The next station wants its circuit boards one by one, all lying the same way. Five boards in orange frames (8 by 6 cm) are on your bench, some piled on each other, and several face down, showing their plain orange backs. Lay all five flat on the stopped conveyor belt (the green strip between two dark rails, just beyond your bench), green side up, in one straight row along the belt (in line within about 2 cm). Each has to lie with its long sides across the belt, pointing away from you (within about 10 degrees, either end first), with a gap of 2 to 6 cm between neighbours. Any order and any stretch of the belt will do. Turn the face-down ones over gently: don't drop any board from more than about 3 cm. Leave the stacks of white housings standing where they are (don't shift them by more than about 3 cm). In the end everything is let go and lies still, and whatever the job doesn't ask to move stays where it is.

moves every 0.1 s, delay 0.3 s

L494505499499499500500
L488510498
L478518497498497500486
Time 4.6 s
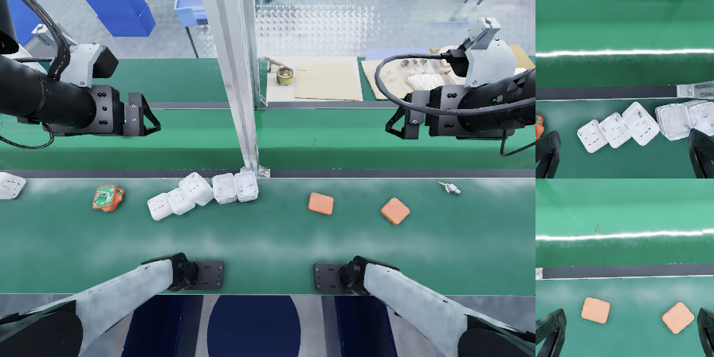C566 R565567306500587549600501499098 L428569309500588547600500499098

L473521497499498500486
L471522497500499500492
L472521497500501500500
L474521497501502499500
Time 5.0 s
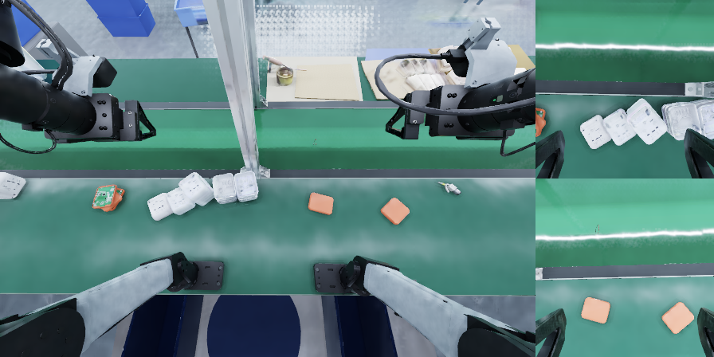C566 R565567306500587549600501499098 L423575308498590543600500504088

L474521498501503499500
L474523498500503499500
L473524499500503499500
L473526500500503499500
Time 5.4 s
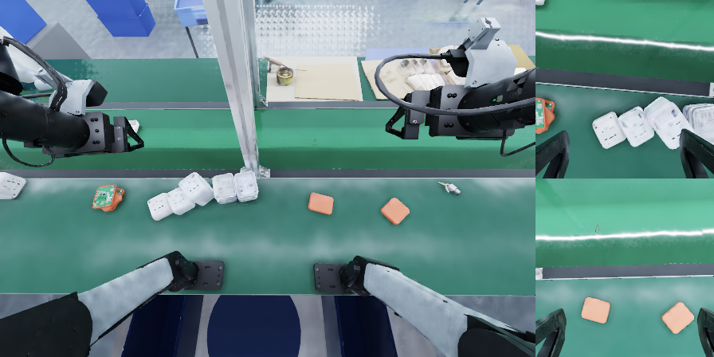C566 R565567306500587549600501499098 L412583306496591540600500510084

L472527499500503498500
L473526498501503498500
L472526498501503498500
L473526498501504499500
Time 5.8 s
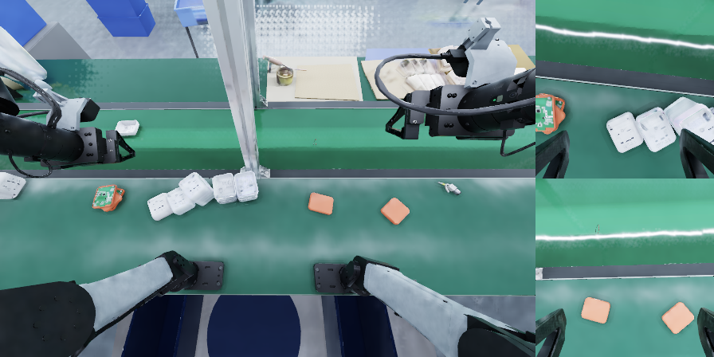C566 R565567306500587549600501499098 L401592305495592539599500512084

L472526498501504499500
L472526497501503499500
L472526496502503499500
L473526496502503499500
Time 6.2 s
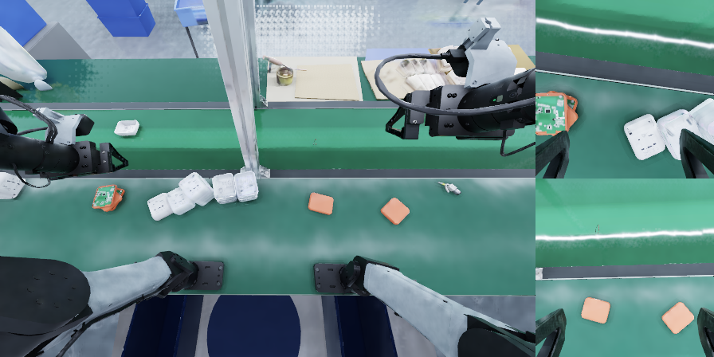C566 R565567306500587549600501499098 L391601303496593538599499514084

L473526495502503499500
L473527495502503499500
L473527495503503499500
L473528494503503499500
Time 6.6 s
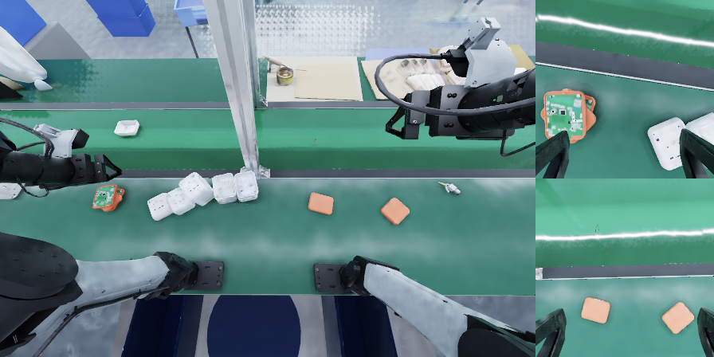C566 R565567306500587549600501499098 L380610301495593537599499516084

L475527494503503499500
L484519497503503499500
L487516498503503500500
L488514500503503500500
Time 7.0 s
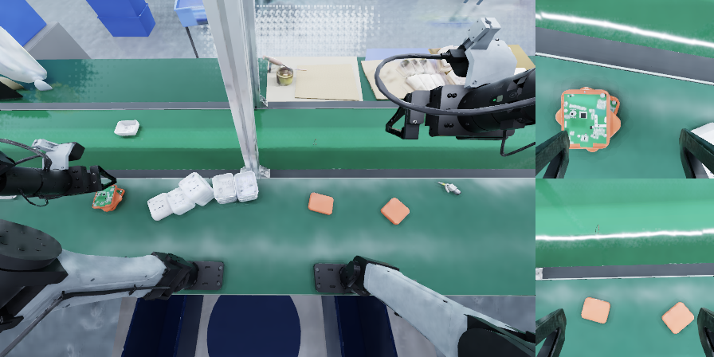C566 R565567306500587549600501499098 L370619298495593537598499518084

L487515498503503500500
L489515498503502499500
L494509500503503499500
L496508501503503499500
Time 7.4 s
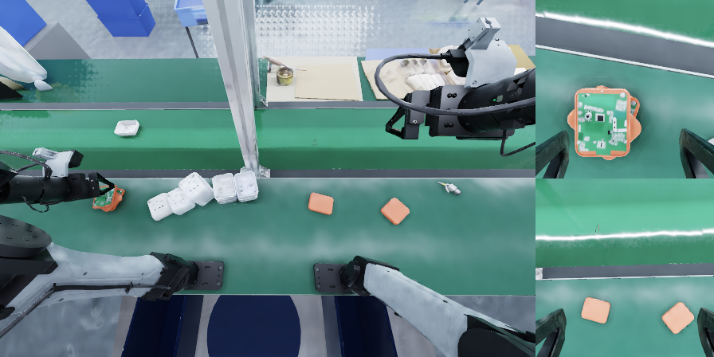C566 R565567306500587549600501499098 L364624296494593537598499518084

L497508502503503500500
L495509501503502500500
L497509500503502499500
L496510500503501499500
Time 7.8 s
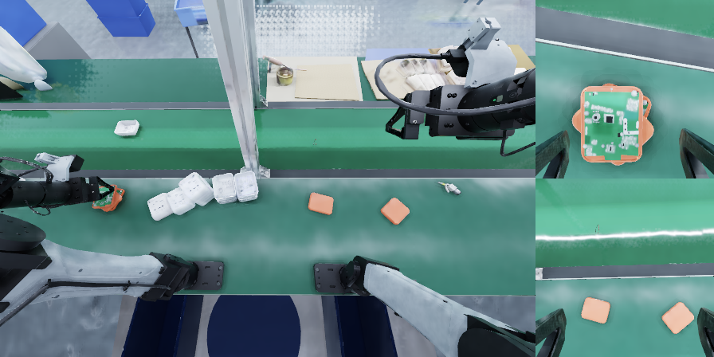C566 R565567306500587549600501499098 L362628295494592538598499517084

L496510501503502499500
L498508501502502499500
L499505501502502499500
L499502502503502499500
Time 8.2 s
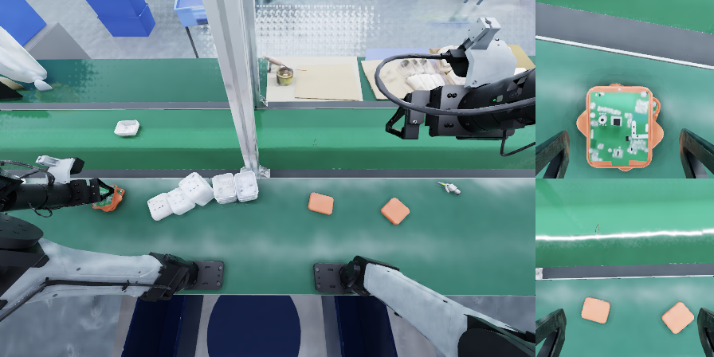C566 R565567306500587549600501499098 L360630295493592538598500518084

L499502502503502499500
L499502502503502499500
L500501503503502500500
L500500503
L501500501
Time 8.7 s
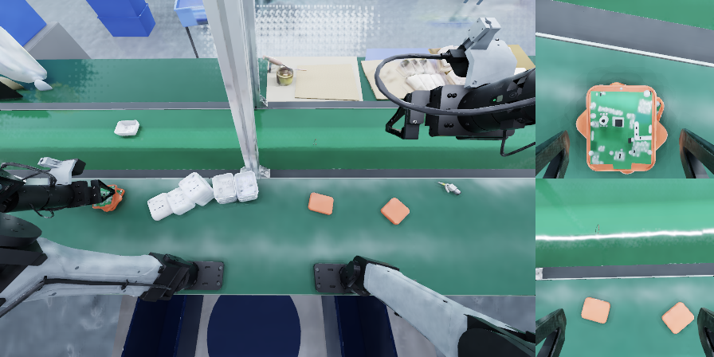C566 R565567306500587549600501499098 L360631294494592538598499517084

hold
hold
hold
hold
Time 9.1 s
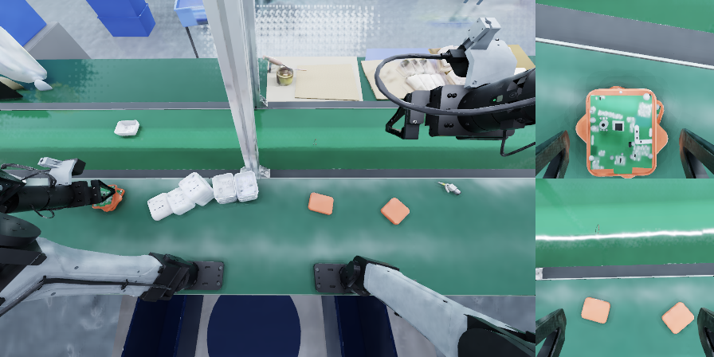C566 R565567306500587549600501499098 L360632295495591540599499516084

hold
L500504500
L500508500
L500510500
L501511500
L501508499
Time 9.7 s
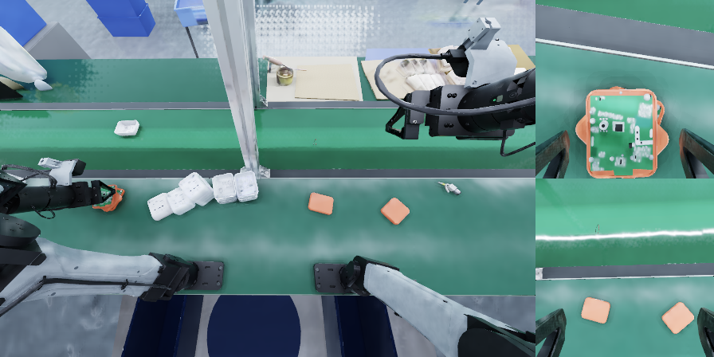C566 R565567306500587549600501499098 L360632295494591541599499516084

L501508499
L500508500
L501508500
L501506499
